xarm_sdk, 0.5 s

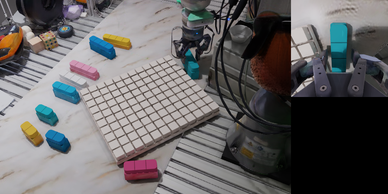R 322 -242 49, 0 0 -100, -76 -65 1, 51. Camera 75 552 758, 33 -58 -75, -89 -45 -5
arm.set_servo_cartesian([321.9, -242.1, 49.0, 179.7, 0.0, -49.5])
arm.set_gripper_position(515)

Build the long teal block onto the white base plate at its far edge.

arm.set_servo_cartesian([321.9, -242.2, 42.9, 179.7, 0.0, -49.5])
